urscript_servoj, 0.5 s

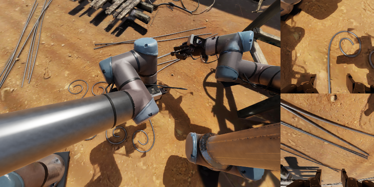R joints 71 -83 128 -155 -42 -63, 567 -267 192, 47 63 -62, -80 60 -1, 40. L joints 25 -69 100 -116 -113 -78, 264 -87 137, -38 -9 -92, -25 97 1, 60. Camera 117 -8 673, 38 -7 -92, -8 -100 4
servoj([1.2381, -1.4491, 2.2328, -2.7128, -0.7354, -1.1012]) # right
rq_move(138) # right
servoj([0.4320, -1.1958, 1.7370, -2.0272, -1.9778, -1.3700]) # left
rq_move(81) # left

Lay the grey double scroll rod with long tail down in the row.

servoj([0.4320, -1.2123, 1.7253, -2.0025, -1.9778, -1.3700]) # left
rq_move(80) # left
